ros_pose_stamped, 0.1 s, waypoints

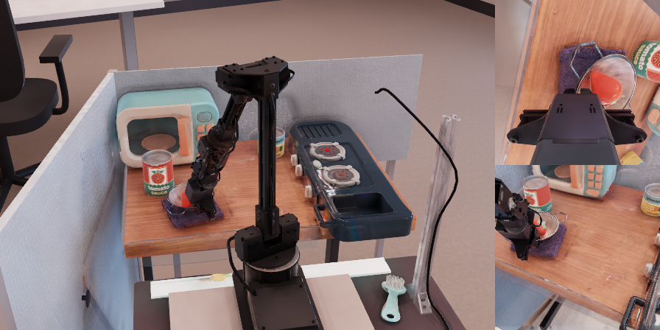R 242 92 35, 42 16 -89, 84 31 45, 6. Camera -747 144 696, 86 -13 -50, -15 -99 0
pose: {position: {x: 0.2420, y: 0.0920, z: 0.0352}, orientation: {x: 0.554, y: 0.800, z: 0.191, w: 0.130}}
gripper: {position: 0.0063}

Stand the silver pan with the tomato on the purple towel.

pose: {position: {x: 0.2414, y: 0.0895, z: 0.0318}, orientation: {x: 0.554, y: 0.801, z: 0.185, w: 0.128}}
gripper: {position: 0.0213}
